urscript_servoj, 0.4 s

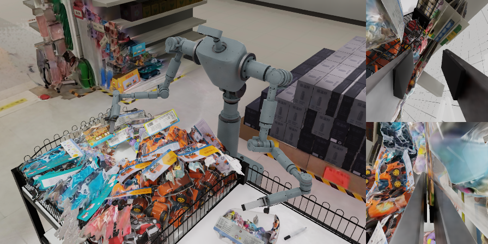R joints 136 -76 -52 -69 62 83 -26, 571 -462 191, 67 59 -46, 5 -65 -76, 2. L joints -140 -83 33 -78 -70 92 -43, 581 594 283, 84 -54 -10, 40 46 79, 40. Camera 1531 1061 1458, -61 -56 -56, -67 74 0
servoj([2.3711, -1.3197, -0.9042, -1.2080, 1.0847, 1.4493, -0.4521]) # right
rq_move(250) # right
servoj([-2.4434, -1.4475, 0.5685, -1.3634, -1.2227, 1.5971, -0.7423]) # left
rq_move(140) # left

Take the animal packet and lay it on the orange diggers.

servoj([2.3835, -1.3113, -0.8866, -1.1613, 1.1350, 1.4834, -0.4979]) # right
rq_move(255) # right
rq_move(138) # left
